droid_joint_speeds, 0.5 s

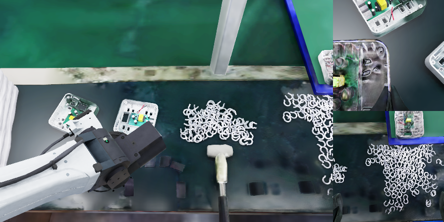R joints -12 77 99 -84 -5 -11, 275 -356 308, 47 -1 -88, -1 -100 1, 98. L joints -52 88 50 -52 -35 -89, 227 180 67, 45 36 -81, 61 -79 -1, 2. Camera 21 13 712, 43 2 -90, 1 -100 -2

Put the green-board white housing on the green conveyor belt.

[0.00, 0.00, 0.00, 0.00, 0.00, 0.00, 0.00, 0.28, 0.00, 0.03, 0.22, 0.06, 0.47, 1.00]
